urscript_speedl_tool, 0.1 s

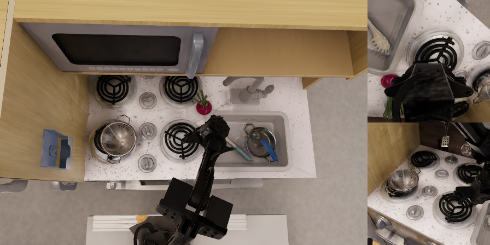R 86 792 144, -27 96 6, -84 -21 -50, 33. Camera 917, 7 97 22, 100 -7 0

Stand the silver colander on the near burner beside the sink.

speedl(in_tool([-0.142, 0.209, 0.030, -0.41, -0.49, -0.01]), a=5)
rq_move(103)
